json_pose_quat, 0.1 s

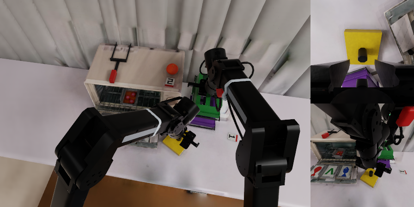R 529 -142 139, 36 -3 -93, 7 100 0, 16. L 369 -43 75, 26 -17 -95, 53 85 -1, 50. Camera 47 -2 793, 53 8 -84, 14 -99 0
{"right": {"position": [0.529, -0.142, 0.139], "rotation": [0.181, 0.036, 0.983, -0.009], "gripper": 0.016}, "left": {"position": [0.369, -0.043, 0.075], "rotation": [0.150, 0.269, 0.950, -0.047], "gripper": 0.050}}

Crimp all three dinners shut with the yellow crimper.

{"right": {"gripper": 0.000}, "left": {"position": [0.369, -0.043, 0.073], "rotation": [0.148, 0.270, 0.950, -0.046]}}
